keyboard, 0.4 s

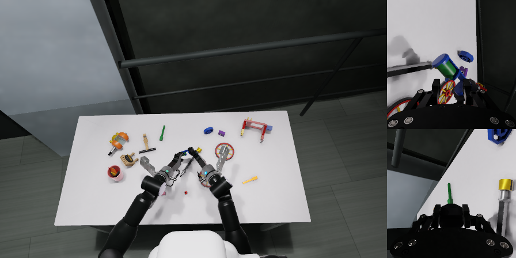R 1 1133 462, -42 43 80, 51 84 -18, 30. L -61 1136 433, 38 60 71, 16 -80 58, 29. Camera 1277, 0 89 46, 100 0 0

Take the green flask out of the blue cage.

R> d13 f8 s3 k5 e12 j6 x15 L> d8 f4 w5 k4 q9 l10 x1
